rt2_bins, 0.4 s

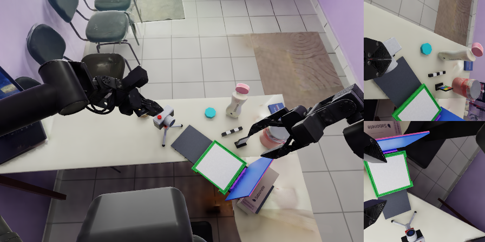R 299 -303 316, -5 53 -84, 82 50 27, 62. L 477 -2 218, 13 -63 -77, -98 -21 0, 0. Camera 81 -72 919, 45 -2 -89, -4 -100 0

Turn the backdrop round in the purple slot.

0 89 112 133 55 107 162 102 128 128 128 128 128 128 255
